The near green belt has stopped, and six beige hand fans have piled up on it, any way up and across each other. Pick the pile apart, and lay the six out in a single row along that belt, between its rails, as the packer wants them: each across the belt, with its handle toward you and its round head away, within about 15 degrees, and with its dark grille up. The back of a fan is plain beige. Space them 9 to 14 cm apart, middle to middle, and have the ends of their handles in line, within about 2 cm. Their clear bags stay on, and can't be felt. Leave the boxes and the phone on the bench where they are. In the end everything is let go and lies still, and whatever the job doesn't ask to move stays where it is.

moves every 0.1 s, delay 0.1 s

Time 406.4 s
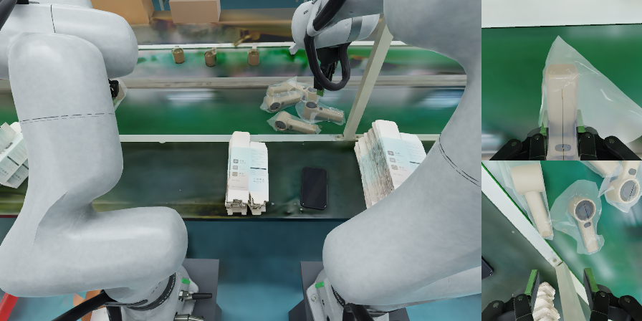C554 R565637418512599505555489583053e556522307 L368665442502600506400501504027e426554345

R513533531492488499500 L498538506
R514539538491487499500 L497545507
R514541542490486499500 L496543508
R513542544490486499500 L495537508
R512540544490486499500 L495526510
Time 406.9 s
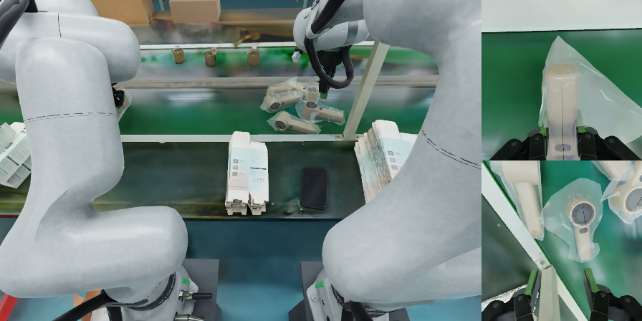C554 R570646424513599499541495591053e557528317 L369676441501600505400501504027e425557347

R512539543491487500500 L495518511503499500490
R509533537492489500500 L495511512503499500490
R507527531494492500500 L495507512503499500490
R503518522496495500500 L495506512503500500524
R500511516497498500500 L495506512503500500524
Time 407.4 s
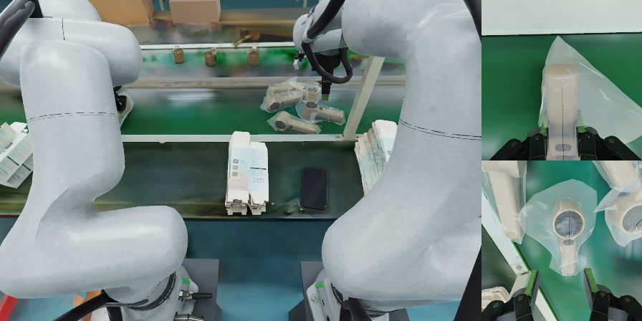C554 R574657434514599493528503596053e558539330 L369681441500600505400500503027e425560349

R499507511 L495506512503500500524
R498505509 L495506511503500500516
R499505508 L496507509502500500507
R499506507 L497508506
R499507506 L497506503
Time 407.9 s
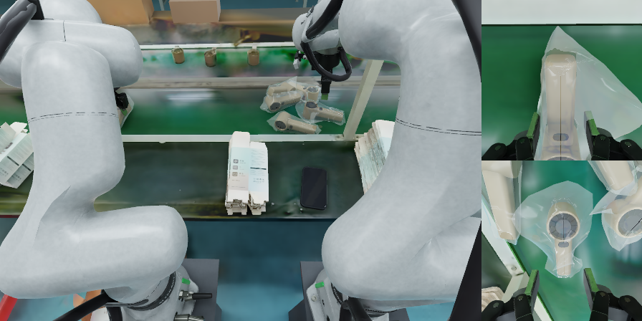C554 R574657436514599492526504596053e558541333 L368681443501600507400501502051e424561349

R500506505 L498503501
R500503503
L499498499
L500497499
R500498499 L500498498
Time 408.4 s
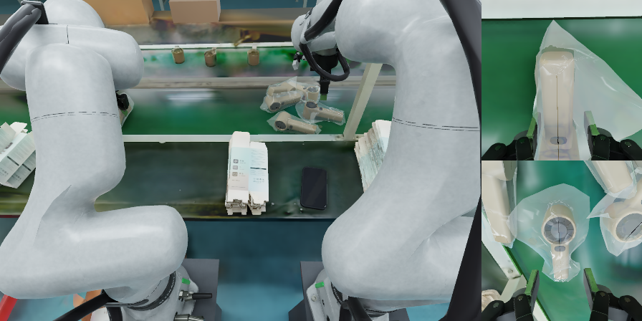C554 R574660438514599491527505596053e558544335 L367683444501600508400500503051e424563350

R499498498 L500492497
R499499497 L500487497
R500499497 L501474496
R500499497 L503464494
R500499497 L505460491
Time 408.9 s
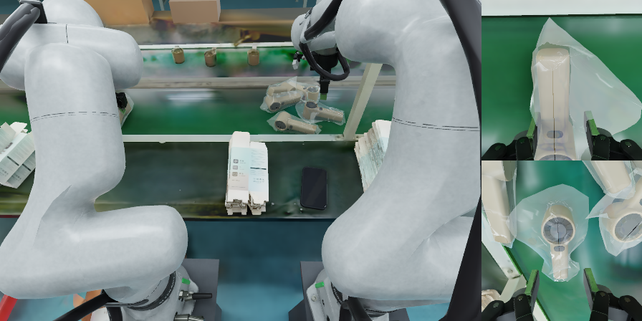C554 R574659438514599491526505596053e558544335 L366680445500600509400499503051e424562350

R500499497 L507467488
R500499497 L509472486497500499500
R500499497 L509478484496501499500
R500499497 L509480483496501499500
R500499497 L509482483495501499500
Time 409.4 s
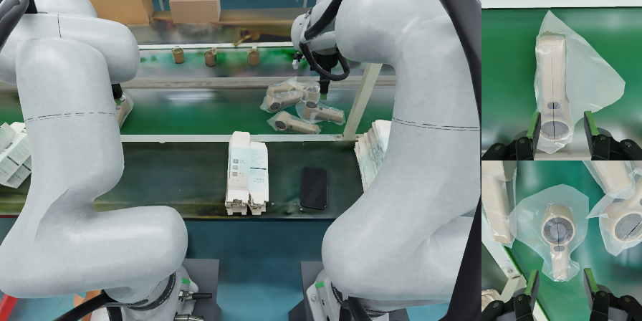C554 R574659438514599491526505596053e558544335 L365670447500599511400500503051e425557347

R500499498 L508483483495500500500
R500498498 L508484483495500500500
L508486483496500500500
L508486483496500500500
L508486483496500500500
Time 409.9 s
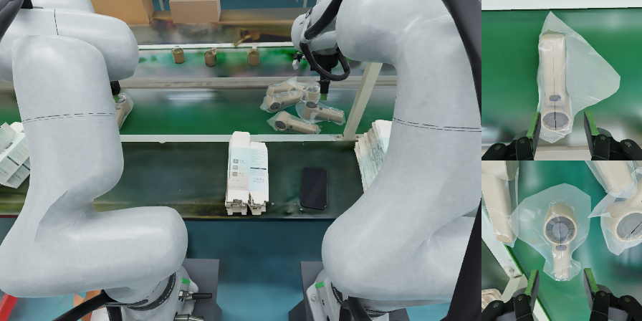C554 R574659437514599491527505596053e558543335 L365665447500599511400500503051e425555346

L508489483495500500500
L508491483495500500500
L508494483495500500500
L508495484496500500500
L507496484496499500500
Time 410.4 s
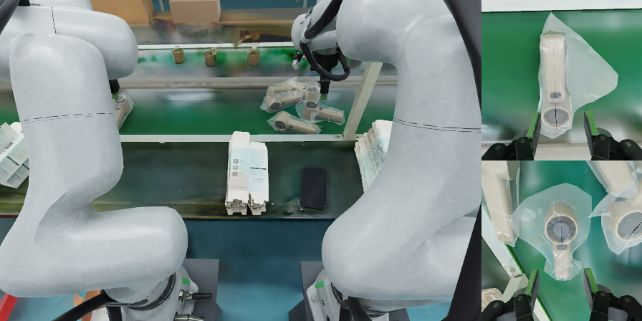C554 R574659437514599491527506596053e558543334 L365663446500599511400500503051e425554345

L507496484496499500500
L507495486497499500500
L505495490
L503497494
L501499498
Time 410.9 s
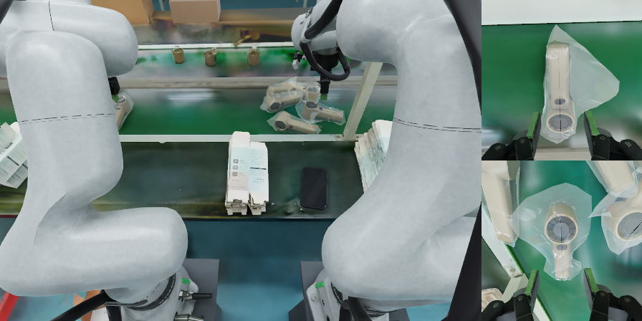C554 R574659437514599491527506596053e558543334 L367662443500600508400500504051e427552344

hold
L499502502
L499502503
L499502503
L499502503
L499502503
L498502503
L498502503
L498502503
L498502503
L498501503
L498501503
L498501503
L498500503
L498500503
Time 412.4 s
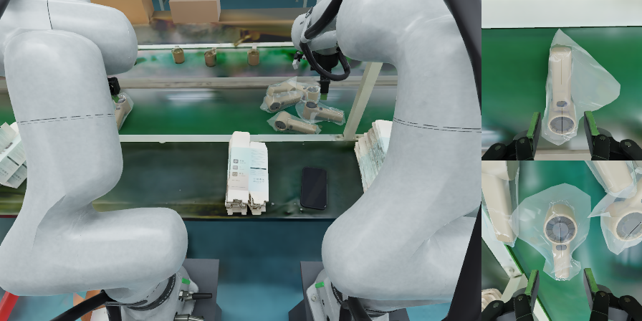C554 R574659437514599491526505596053e558543334 L368662442501600507400500503051e427551344

L499500503
L499500502
hold
hold
hold
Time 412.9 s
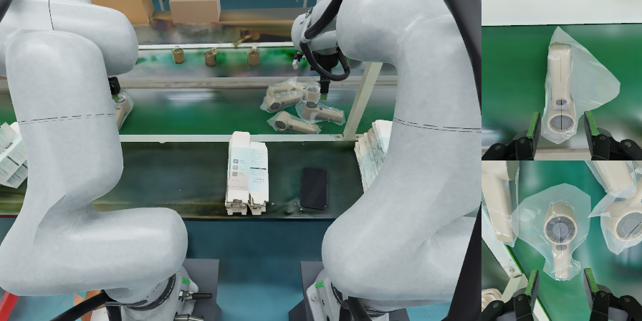C554 R574659437514599491527505596053e558543335 L367662443500600508400500503051e427551344

hold
R501510500500500499500
R501518499499500498500
R503532498
R504542498499499497500
R506547498499499497500
R508547498
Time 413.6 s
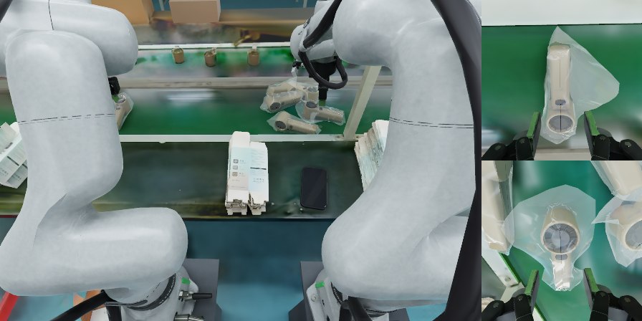C554 R574668437515598490527506596053e558546337 L367662443500600508400500503051e427551344

R509538499
R509529499
R508517501
R506509502
R505502502
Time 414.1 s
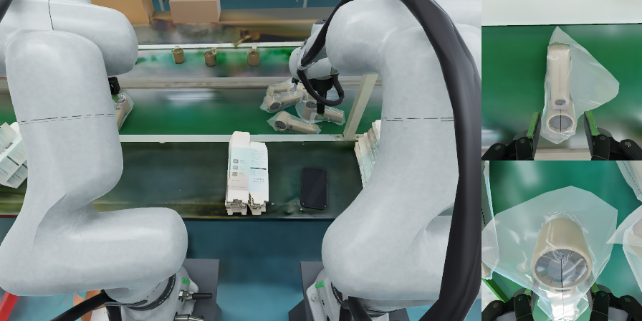C554 R576681435516598489526506596053e558553341 L367662443500600508400500503051e427551344

R504499503
R504498502500500499460
R504498502500500499460
R504498502500500499460
R504498502500500499460
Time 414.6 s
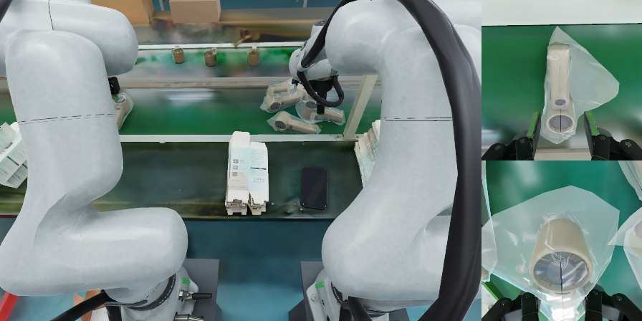C554 R576682435516598490526506596037e558553342 L367662443500600508400500503051e427551344

R503498502500500499468
R502499501500500500474
R501499501500500500474
R500499501500500500474
hold
